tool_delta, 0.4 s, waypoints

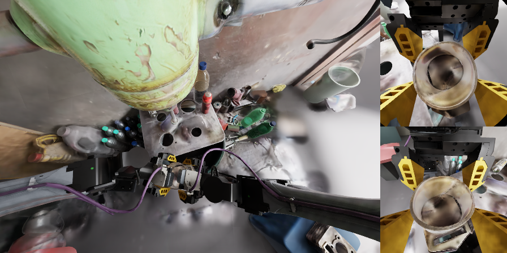R -39 472 -24, -84 53 14, 16 -2 99, 92. L -90 471 -15, 73 67 -14, -18 -1 -98, 92. Camera 569, -2 93 37, 100 3 0

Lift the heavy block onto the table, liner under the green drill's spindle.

R540514489504512499468 L531481475504511503468
